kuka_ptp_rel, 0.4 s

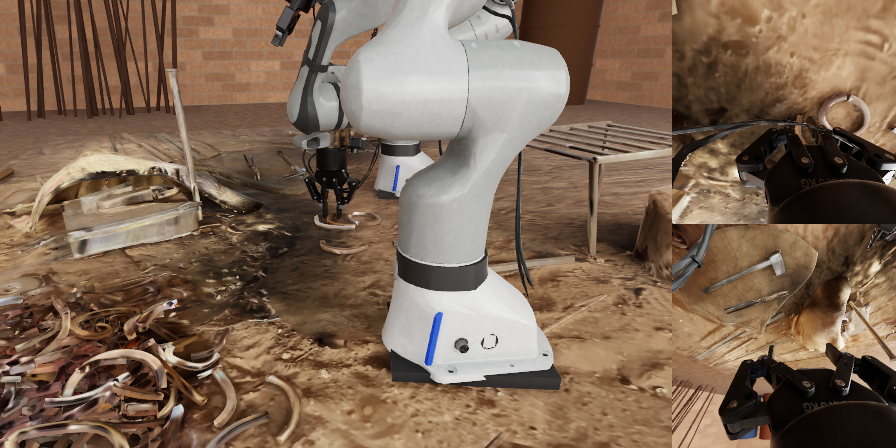R joints -3 -64 -6 -160 -2 127 -7, 354 -431 406, 50 1 -86, -2 100 0, 88. L joints -83 27 11 -127 -11 153 -136, 178 -132 13, 0 0 -100, -96 28 0, 32. Camera 98 936 383, 6 -94 -35, -100 -6 0

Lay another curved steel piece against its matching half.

L: PTP_REL {A1 -0.12, A2 0.01, A3 0.11, A4 0.06, A5 0.08, A6 -0.21, A7 -0.36}
L: GRIP(0.3)
